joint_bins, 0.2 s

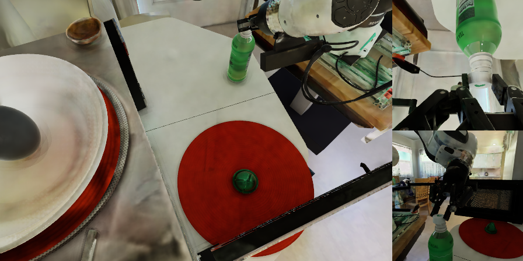R joints -20 -10 20 -155 -43 118 141, 308 -152 220, -27 -65 -71, 92 -39 0, 30. Camera 768 160 696, -28 -33 -90, -75 66 0

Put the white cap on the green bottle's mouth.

128 128 128 128 128 128 128 1
